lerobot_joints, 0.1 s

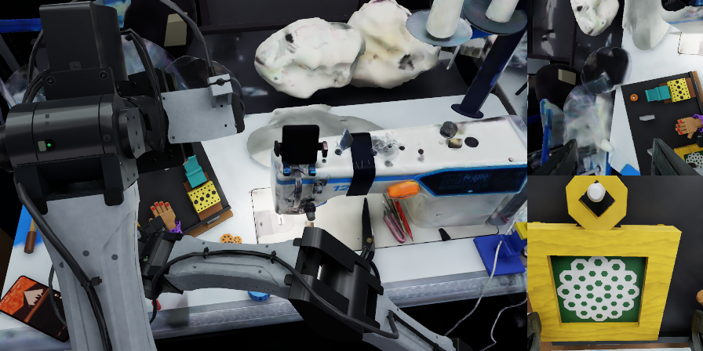R joints 68 137 115 -30 31 30, 301 314 89, 67 30 -68, 44 -90 3, 96. L joints 2 81 126 -88 17 84, 283 169 431, 70 -27 -66, -71 -13 -70, 45. Camera -95 109 820, 58 -7 -81, -13 -99 0
{"right_j1.pos": 68.5, "right_j2.pos": 137.1, "right_j3.pos": 115.5, "right_j4.pos": -30.2, "right_j5.pos": 30.6, "right_j6.pos": 30.5, "right_grip.pos": 98, "left_j1.pos": 2.1, "left_j2.pos": 81.4, "left_j3.pos": 126.1, "left_j4.pos": -88.3, "left_j5.pos": 17.1, "left_j6.pos": 83.6, "left_grip.pos": 46}

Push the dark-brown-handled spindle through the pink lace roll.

{"right_j1.pos": 68.0, "right_j2.pos": 130.0, "right_j3.pos": 108.5, "right_j4.pos": -28.7, "right_j5.pos": 30.4, "right_j6.pos": 30.5, "right_grip.pos": 99, "left_j1.pos": 9.9, "left_j2.pos": 84.9, "left_j3.pos": 129.4, "left_j4.pos": -90.5, "left_j5.pos": 20.6, "left_j6.pos": 86.6, "left_grip.pos": 45}
